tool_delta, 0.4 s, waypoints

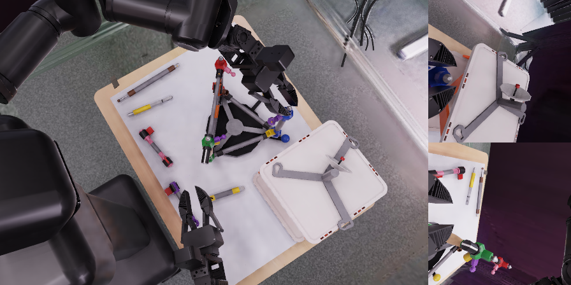R -53 889 97, -23 25 94, 90 -32 30, 27. L 186 839 307, 63 64 -44, -58 1 -81, 26. Camera 1102, 0 97 25, 100 0 0

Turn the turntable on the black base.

R500500500500500500501 L502510507496500502492
